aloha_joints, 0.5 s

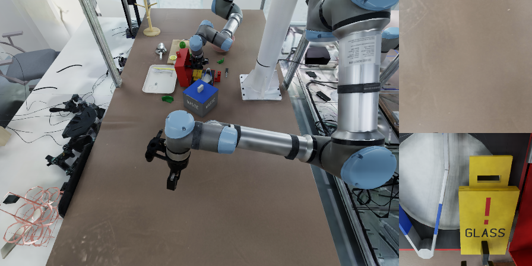R joints 28 -41 85 -122 100 -22, 420 -161 64, -5 -49 -87, 100 -10 -1, 27. L joints -92 -84 -104 -90 -133 7, 475 804 275, 11 5 -99, -21 -97 -7, 87. Camera 377 1125 1005, 2 -58 -81, -100 -3 0
[-1.599, -1.474, -1.820, -1.565, -2.325, 0.128, 0.99, 0.484, -0.713, 1.487, -2.132, 1.742, -0.389, 0.31]

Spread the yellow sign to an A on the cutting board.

[-1.599, -1.474, -1.820, -1.565, -2.325, 0.128, 0.99, 0.489, -0.709, 1.453, -2.101, 1.743, -0.393, 0.31]
